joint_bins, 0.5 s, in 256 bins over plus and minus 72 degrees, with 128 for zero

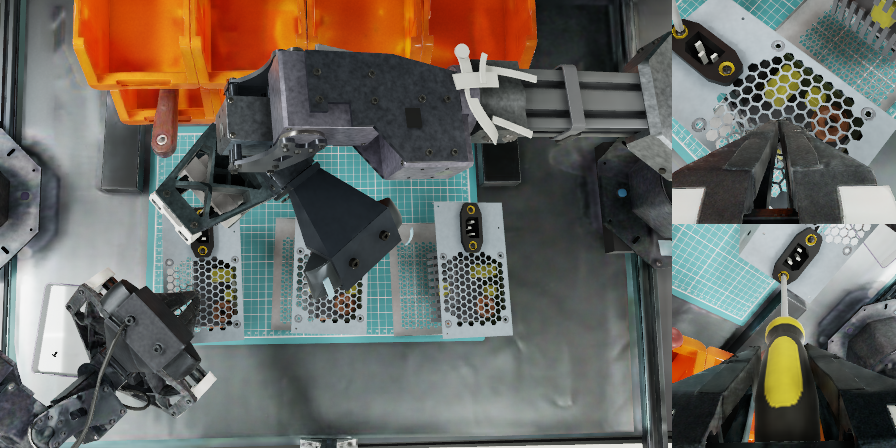R joints 4 27 -44 0 85 -127, -38 86 287, -2 35 -94, -65 70 27, 25. L joints -46 3 24 44 75 -104, -138 145 166, 53 -41 -74, -72 -68 -14, 0. Camera -161 1 806, 16 -2 -99, -2 -100 2

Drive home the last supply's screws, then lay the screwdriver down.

129 128 129 128 127 172 0 128 128 128 128 128 128 0
